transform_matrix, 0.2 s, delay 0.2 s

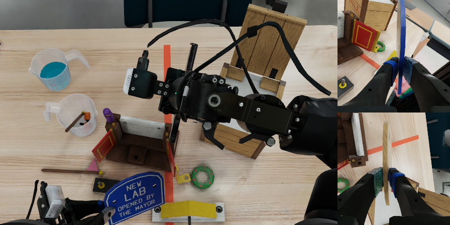R 323 0 278, 52 27 -81, 85 -22 47, 5. L 124 109 178, 40 -90 -18, -81 -43 39, 5. Camera 1 2 865, 43 0 -90, 0 -100 0
right matrix: 0.056 0.855 0.516 0.323 0.937 -0.224 0.269 0.000 0.346 0.468 -0.813 0.278; gripper: 0.005
left matrix: 0.429 -0.811 0.398 0.124 0.014 -0.435 -0.900 0.109 0.903 0.392 -0.175 0.178; gripper: 0.005

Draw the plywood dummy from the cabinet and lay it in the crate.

right matrix: 0.004 0.681 0.732 0.313 0.965 -0.195 0.176 -0.035 0.262 0.706 -0.658 0.281; gripper: 0.000
left matrix: 0.430 -0.811 0.397 0.124 0.013 -0.434 -0.901 0.109 0.903 0.392 -0.175 0.178; gripper: 0.000
